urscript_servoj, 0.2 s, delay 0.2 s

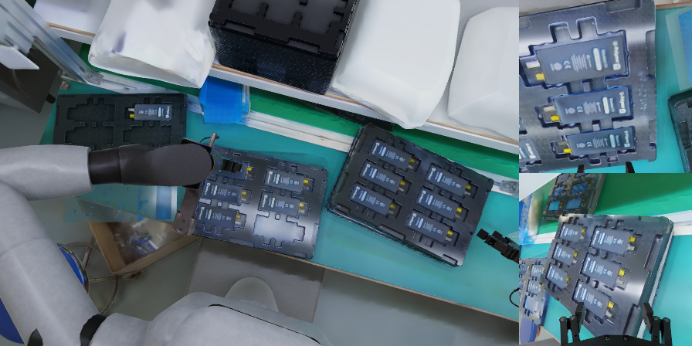R joints -5 97 -41 -75 102 20 57, 342 -469 122, 47 63 -62, 17 -75 -64, 71. L joints -71 54 96 -117 43 -22 -65, 357 159 70, 24 -7 -97, 9 99 -5, 53. Camera 184 22 998, 18 5 -98, 27 -96 0
servoj([-0.0947, 1.6915, -0.7183, -1.3017, 1.7723, 0.3447, 0.9933]) # right
rq_move(0) # right
servoj([-1.2308, 0.9507, 1.6772, -2.0475, 0.7466, -0.3925, -1.1309]) # left
rq_move(65) # left

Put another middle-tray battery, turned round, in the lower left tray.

servoj([-1.2424, 0.7692, 1.7264, -2.0037, 1.4236, -0.9124, -0.4693]) # left
rq_move(62) # left
